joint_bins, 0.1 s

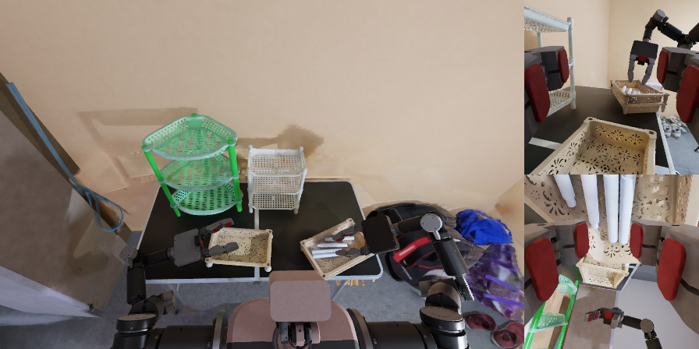R joints -57 51 -106 95 86 -92 -68, 421 -296 122, 9 68 -73, -99 -1 -13, 52. L joints -110 -77 71 -61 -104 99 92, 438 189 234, 25 -95 17, -97 -25 0, 106. Camera -77 74 1200, 67 -1 -75, -2 -100 0

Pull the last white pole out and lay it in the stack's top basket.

135 124 130 125 134 122 128 197 128 128 128 128 128 128 128 255
